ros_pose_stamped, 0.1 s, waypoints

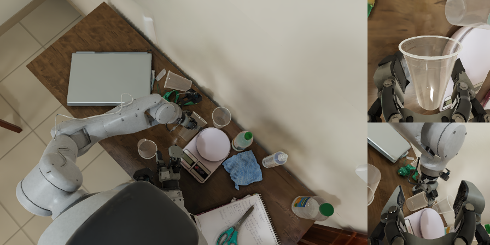R 281 148 205, 62 78 -7, 58 -40 71, 84. L 450 166 34, 36 -40 -84, 1 -90 43, 72. Camera 212 -5 1251, 17 17 -97, 70 -71 0
right_pose: {position: {x: 0.2805, y: 0.1476, z: 0.2052}, orientation: {x: -0.485, y: -0.546, z: -0.682, w: 0.039}}
right_gripper: {position: 0.0839}
left_pose: {position: {x: 0.4496, y: 0.1659, z: 0.0338}, orientation: {x: 0.958, y: 0.045, z: 0.179, w: 0.218}}
left_gripper: {position: 0.0722}

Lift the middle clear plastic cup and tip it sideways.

right_pose: {position: {x: 0.2906, y: 0.1319, z: 0.2104}, orientation: {x: -0.418, y: -0.533, z: -0.736, w: -0.005}}
right_gripper: {position: 0.0837}
left_pose: {position: {x: 0.4486, y: 0.1653, z: 0.0336}, orientation: {x: 0.958, y: 0.042, z: 0.178, w: 0.219}}
left_gripper: {position: 0.0605}
